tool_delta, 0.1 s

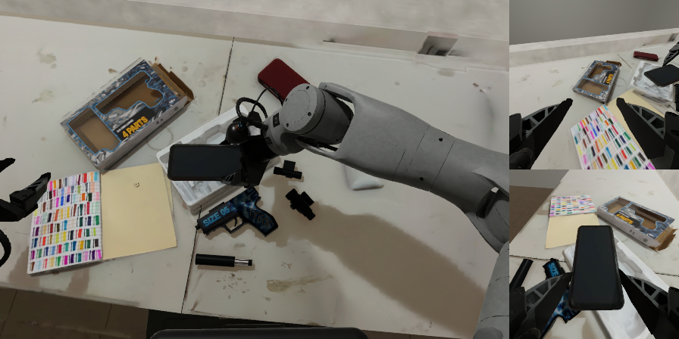R -65 720 296, -65 76 1, 0 -1 100, 80. L -420 643 249, 28 59 76, 93 2 -36, 82. Camera 806, 0 93 36, 100 0 0

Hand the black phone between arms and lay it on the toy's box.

R499498502500500500482
